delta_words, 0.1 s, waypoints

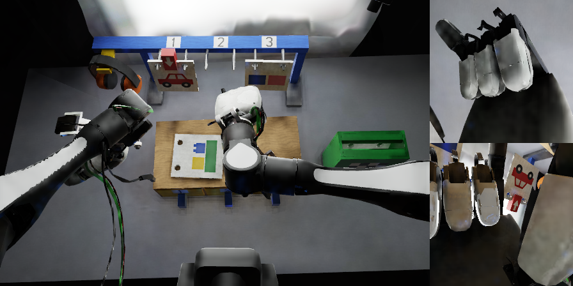R 2 713 286, -37 93 1, -7 -2 -100, 47, tips 39 111 70, 42 38 76, 26 76 4, 40 74 -8, 53 73 -26. L -360 701 185, -37 19 -91, -26 92 30, 20, tips 37 -96 70, 36 -50 71, 20 -73 12, 33 -72 -2, 47 -71 -16. Camera 862, -7 93 35, 100 7 0

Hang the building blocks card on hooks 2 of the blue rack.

R left 15 down 33 near 32 tipleft 1 open 6t500499500i500501500 L right 11 down 8 away 1 tipaway 3 ccw 17 tipright 5 open 5t500501500i500500500
